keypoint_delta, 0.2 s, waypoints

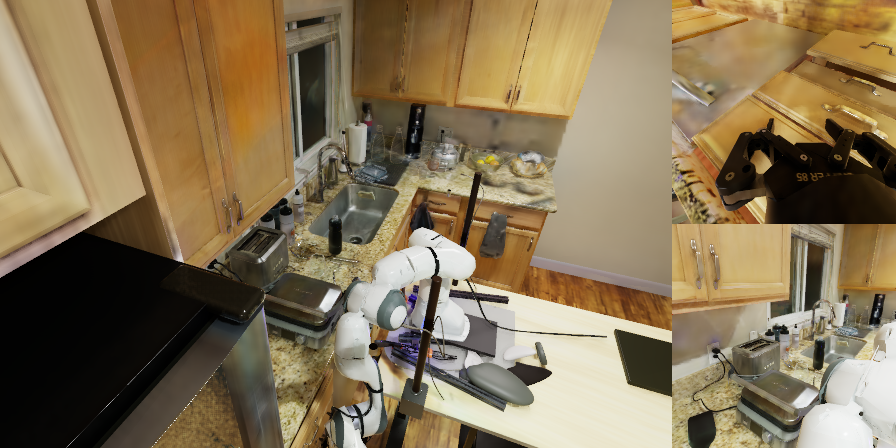R -42 1416 777, -35 65 68, -32 60 -74, 85. Camera 1226, 0 55 84, 100 0 0

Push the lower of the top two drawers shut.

R467520506481465508485488513
